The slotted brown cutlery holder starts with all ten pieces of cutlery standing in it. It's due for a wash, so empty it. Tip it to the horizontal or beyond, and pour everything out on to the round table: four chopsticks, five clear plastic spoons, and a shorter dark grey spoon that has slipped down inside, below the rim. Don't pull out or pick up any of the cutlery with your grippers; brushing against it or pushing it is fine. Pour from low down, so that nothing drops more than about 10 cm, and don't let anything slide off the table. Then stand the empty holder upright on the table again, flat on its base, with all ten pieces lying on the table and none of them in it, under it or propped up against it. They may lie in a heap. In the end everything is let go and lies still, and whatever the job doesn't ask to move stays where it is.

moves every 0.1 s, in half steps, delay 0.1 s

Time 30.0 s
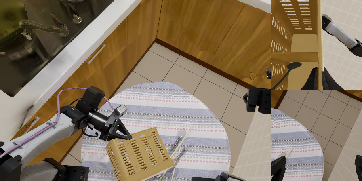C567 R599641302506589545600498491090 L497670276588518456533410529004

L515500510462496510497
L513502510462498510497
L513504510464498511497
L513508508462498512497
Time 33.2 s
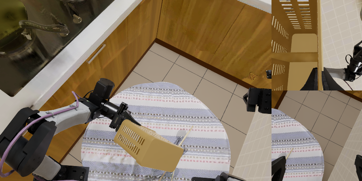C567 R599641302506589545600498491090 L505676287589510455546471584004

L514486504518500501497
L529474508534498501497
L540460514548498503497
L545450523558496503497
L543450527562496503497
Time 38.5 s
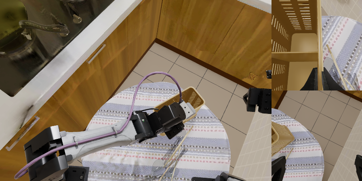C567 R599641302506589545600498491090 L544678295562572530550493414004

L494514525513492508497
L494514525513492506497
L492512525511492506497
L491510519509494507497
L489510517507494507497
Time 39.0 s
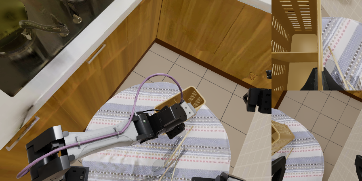C567 R599641302506589545600498491090 L545679296562571533551496414004

L488510514505496507497
L488508510503496507497
L489506508501496504497
L489506506
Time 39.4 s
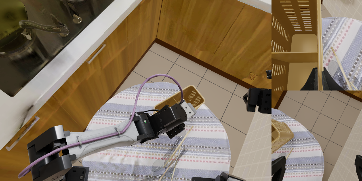C567 R599641302506589545600498491090 L544679297561571535551499414004

L491504505
L491504503
L491504503
L491504503
L491504503498498502540
L491502503498498502540
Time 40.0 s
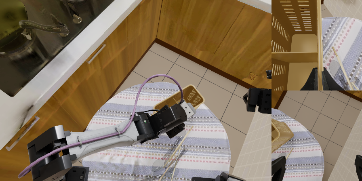C567 R599641302506589545600498491090 L544680298560572536552499414010

L492464497498500500540
L502416488499502496540
L489386476499504494540
L480358469501504490522
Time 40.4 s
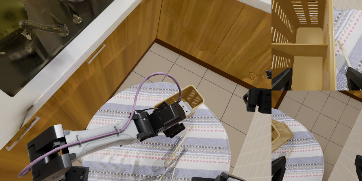C567 R599641302506589545600498491090 L540680299554577535554502416084

L467346461504504486505
L458352455504502484500
L451370446502504486500
L446384439500504488500
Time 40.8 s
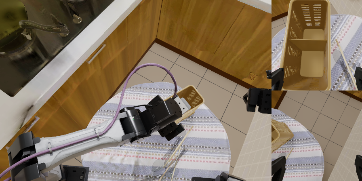C567 R599641302506589545600498491090 L533664296555575537555502416089

L465414452500506490500
L485440467499504492500
L503462478499504492500
L513466482501506490500
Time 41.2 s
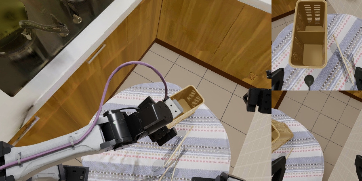C567 R599641302506589545600498491090 L525655291554575537555502416089

L519462483502506486500
L521460483502506486500
L520460487502506486500
L515462494502504486500
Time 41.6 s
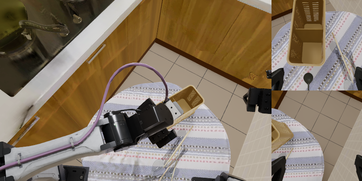C567 R599641302506589545600498491090 L526655289555575536553502415089

L510472498501502490500
L507482497501502492500
L506490499
L504496499
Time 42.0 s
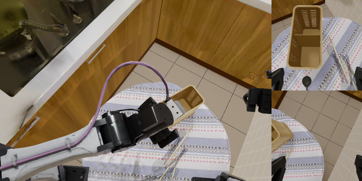C567 R599641302506589545600498491090 L527651289558573536553500415089

hold
hold
hold
hold
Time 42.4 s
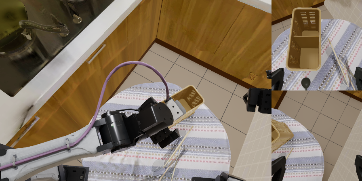C567 R599641302506589545600498491090 L528651289559572536553499415089

hold
hold
hold
hold
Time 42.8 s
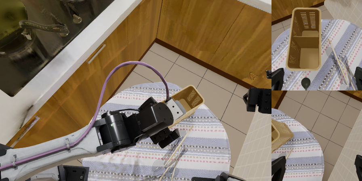C567 R599641302506589545600498491090 L528651289559572536553499415089

hold
hold
hold
hold
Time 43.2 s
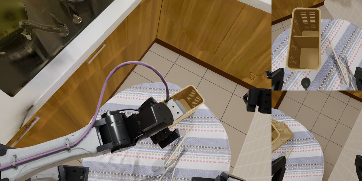C567 R599641302506589545600498491090 L528651289559572536553499415089

hold
hold
hold
hold
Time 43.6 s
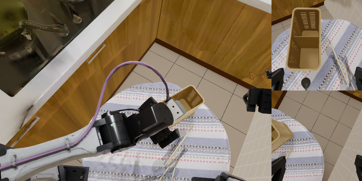C567 R599641302506589545600498491090 L528651289559572536553499415089

done
